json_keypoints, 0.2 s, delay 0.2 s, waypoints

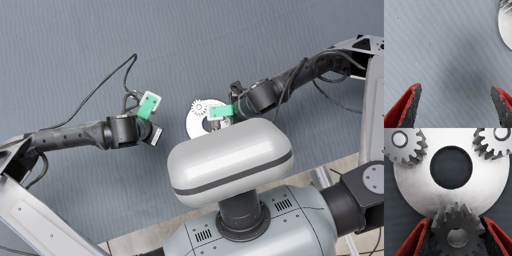R 278 -105 53, 7 25 -97, 96 -27 0, 42. L 324 120 112, 17 -19 -97, -72 -70 1, 68. Camera 95 76 1314, 15 -6 -99, -34 -94 0
{"right": {"points": [269.7, -135.2, 168.7, 248.4, -96.7, 52.9, 308.2, -113.7, 52.9]}, "left": {"points": [303.6, 142.6, 228.1, 292.8, 88.9, 112.5, 356.0, 150.5, 111.7]}}

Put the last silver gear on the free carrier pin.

{"right": {"points": [270.0, -134.6, 163.6, 268.1, -101.3, 47.9, 287.4, -106.6, 47.8]}, "left": {"points": [303.3, 141.8, 228.2, 292.5, 88.8, 112.3, 355.9, 150.3, 111.9]}}
